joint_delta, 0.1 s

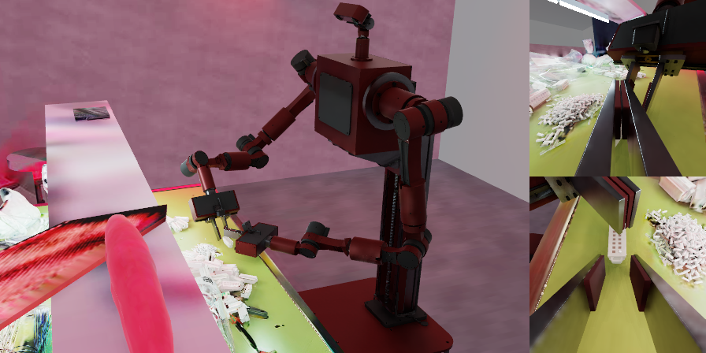R joints 138 -88 -117 -56 60 89 -73, 471 -38 19, -8 64 -76, 99 13 0, 26. L joints -80 -91 140 -91 -25 -6 33, 465 2 47, 68 -73 0, -73 -68 -1, 1. Camera 952 1673 878, -33 -88 -34, -94 35 0

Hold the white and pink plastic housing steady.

R500497499501498498502495 L500503501502500496499499
